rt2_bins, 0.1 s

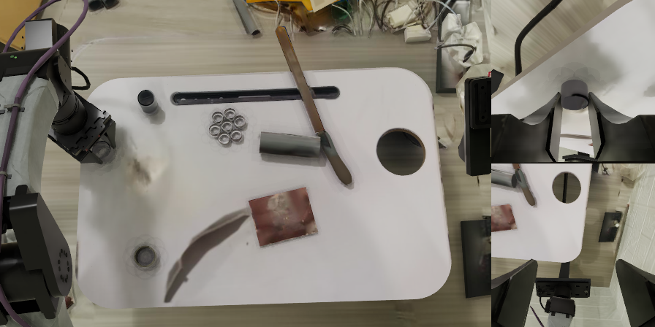R 278 -292 301, 47 1 -88, 2 -100 0, 87. L 404 231 29, -3 0 -100, 72 -69 -2, 28. Camera 119 23 930, 25 -3 -97, -10 -99 0

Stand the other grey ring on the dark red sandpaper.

0 128 128 128 128 128 128 0 128 127 128 128 128 128 207
